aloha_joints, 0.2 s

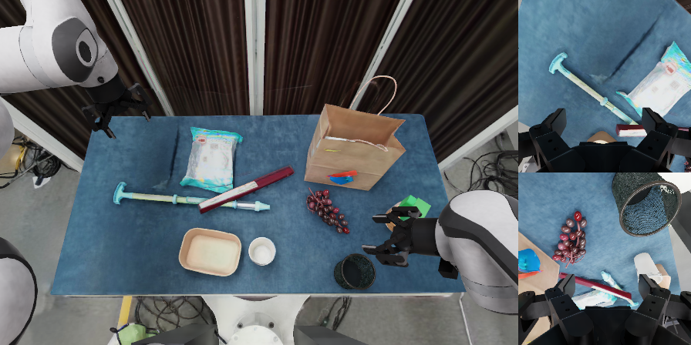R joints -8 -26 -20 -165 39 128 22, 326 -281 190, 21 59 -78, -87 47 13, 74. L joints 15 15 -9 -103 -1 106 -75, 573 315 258, -19 -7 -98, 60 -80 -5, 85. Camera 175 -19 872, 41 1 -91, 2 -100 -1
[0.270, 0.263, -0.150, -1.793, -0.014, 1.857, -1.304, 1.00, -0.142, -0.457, -0.354, -2.887, 0.682, 2.237, 0.380, 0.87]

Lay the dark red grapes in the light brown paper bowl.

[0.270, 0.263, -0.150, -1.793, -0.014, 1.857, -1.304, 1.00, -0.065, -0.373, -0.202, -2.836, 0.709, 2.402, 0.587, 0.87]
